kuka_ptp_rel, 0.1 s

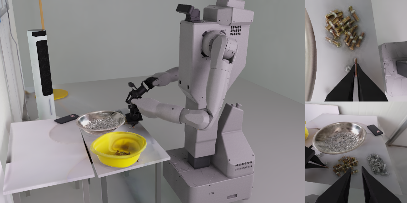R joints 34 -38 1 127 -39 -27 -16, 424 -294 123, 84 11 -54, 13 -99 0, 27. L joints 21 17 -52 -92 -26 39 66, 442 -125 17, -4 -49 -87, -100 8 0, 6. Camera 977 1695 876, -33 -88 -34, -94 35 0

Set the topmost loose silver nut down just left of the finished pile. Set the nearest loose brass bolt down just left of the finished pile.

R: GRIP(28.0)
L: PTP_REL {A1 -0.01, A2 0.00, A3 0.01, A4 0.01, A5 -0.01, A6 -0.06, A7 0.01}
L: GRIP(0.0)
